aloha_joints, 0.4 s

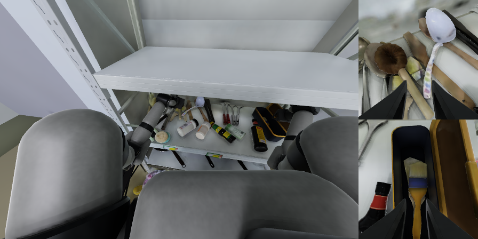R joints -9 23 39 -98 -31 66 -63, 519 -564 114, 61 -12 -79, -18 -98 1, 27. L joints -19 13 -20 -102 13 54 -13, 659 40 128, 68 -42 -60, -55 -83 -4, 34. Torso joints 600. Base. Camera 65 59 563, 70 -1 -72, -1 -100 0
[-0.327, 0.233, -0.349, -1.778, 0.226, 0.936, -0.219, 0.37, -0.161, 0.409, 0.685, -1.710, -0.540, 1.146, -1.096, 0.29, 0.600, 0.000, 0.000, 0.000]

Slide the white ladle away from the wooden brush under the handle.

[-0.480, 0.151, -0.464, -1.501, 0.098, 0.881, -0.297, 0.38, -0.161, 0.409, 0.685, -1.710, -0.540, 1.146, -1.096, 0.31, 0.600, 0.000, 0.000, 0.001]
